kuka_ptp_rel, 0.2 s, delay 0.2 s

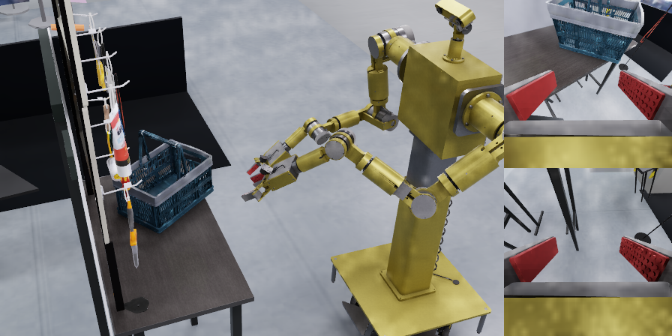R joints -101 90 -105 100 -20 -44 -157, 567 -428 -186, 74 -2 -67, -2 -100 1, 83. L joints -140 -96 132 -75 -23 65 -15, 738 69 153, 61 -49 -62, -58 -81 8, 83. Torso joints 188. Base. Camera 1197 1528 1283, -25 -78 -56, -95 31 0

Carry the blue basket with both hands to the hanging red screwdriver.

L: PTP_REL {A1 -3.25, A2 -0.36, A3 1.15, A4 1.26, A5 -1.89, A6 0.99, A7 0.23}
